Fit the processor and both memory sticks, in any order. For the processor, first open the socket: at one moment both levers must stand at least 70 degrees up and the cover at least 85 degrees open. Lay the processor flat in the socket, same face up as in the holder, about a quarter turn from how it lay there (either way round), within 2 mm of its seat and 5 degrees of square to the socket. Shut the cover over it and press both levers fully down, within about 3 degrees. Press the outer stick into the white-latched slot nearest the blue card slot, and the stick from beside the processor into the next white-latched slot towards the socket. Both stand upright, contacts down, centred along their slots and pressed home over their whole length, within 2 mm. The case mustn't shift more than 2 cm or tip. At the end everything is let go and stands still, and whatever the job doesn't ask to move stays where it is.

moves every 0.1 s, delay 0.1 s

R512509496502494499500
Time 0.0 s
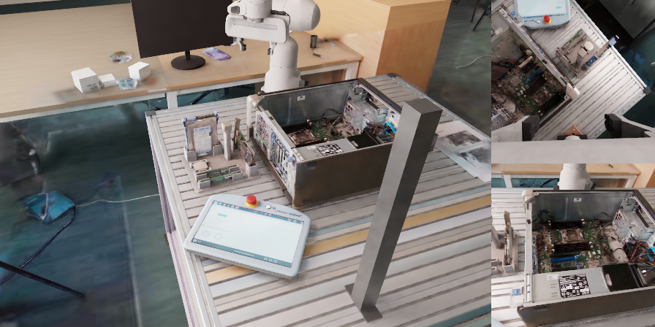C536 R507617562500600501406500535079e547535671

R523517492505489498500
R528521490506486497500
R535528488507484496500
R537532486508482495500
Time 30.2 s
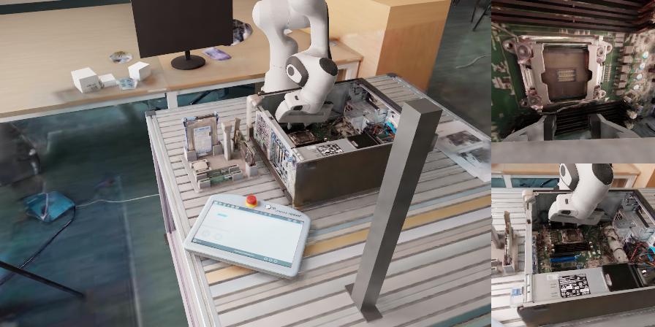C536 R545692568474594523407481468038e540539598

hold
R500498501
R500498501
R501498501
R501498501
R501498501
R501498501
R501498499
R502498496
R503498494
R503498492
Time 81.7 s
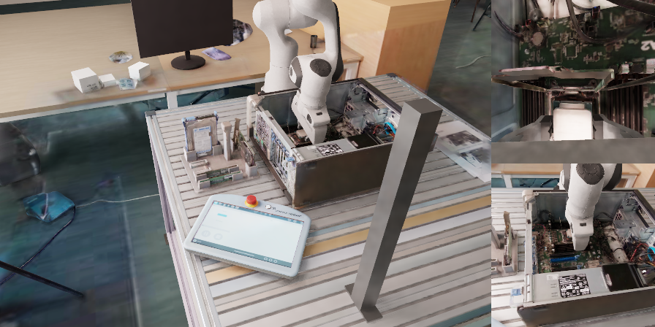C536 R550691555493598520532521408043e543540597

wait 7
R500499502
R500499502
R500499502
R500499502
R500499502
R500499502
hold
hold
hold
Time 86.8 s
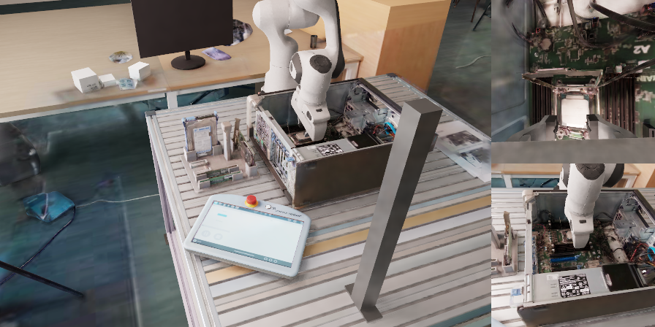C536 R549687555493597522532523408031e542538600

R500511501498500500494
R500510501498500500494
R500509500497500500494
R500508498497500500495
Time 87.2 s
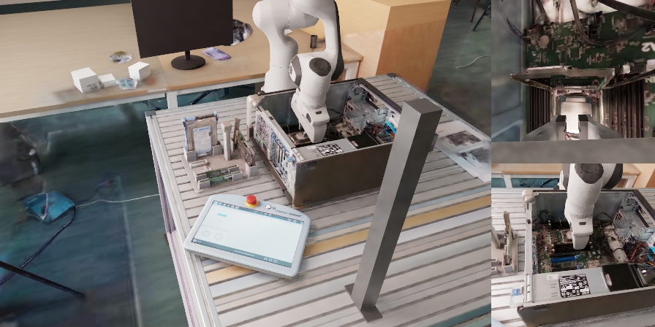C536 R550690556493597522532524408011e542539598

R500507498497500500495
R500505498497500501494
R500505498
R500504497497500501496
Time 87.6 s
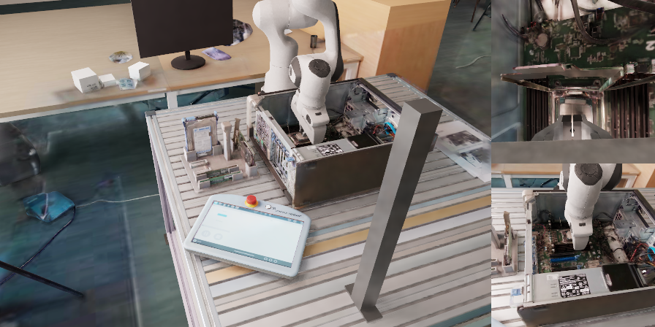C536 R550691556493597522532523408005e542540597

R499503497497500501495
R499503497
R499503497
R499502498
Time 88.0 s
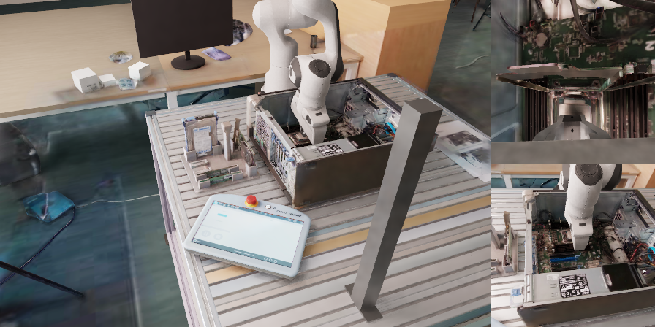C536 R550691556493597521533522408000e542540597

R499502500
hold
hold
hold
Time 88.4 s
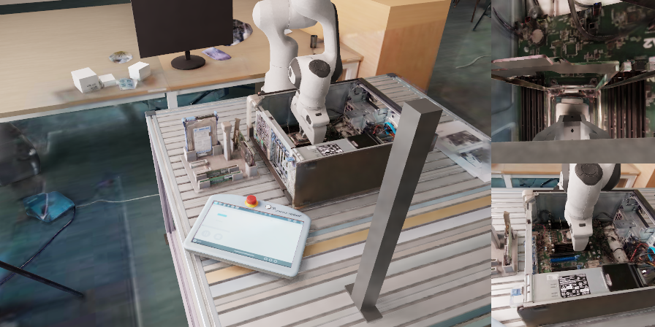C536 R550692555493598520532521408000e542541596

R500500502
R500500502
R500500502
R500500502
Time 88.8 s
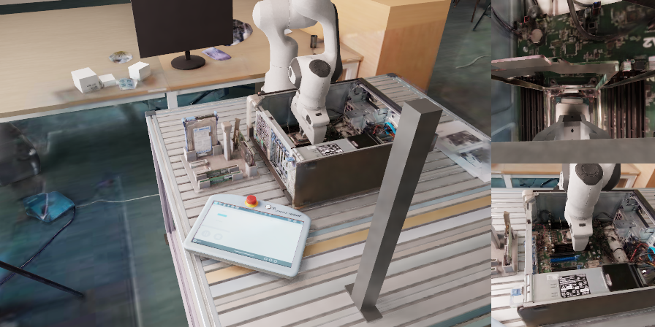C536 R550692555493598519532521408000e542541596

R500500502
R500500501
hold
R500500500
R500500499
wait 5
R500500498
R500500497
R500500497
R500500497
R500500497
R500500497
R500500497
R500500497
R500500497
R500500498
hold
hold
hold
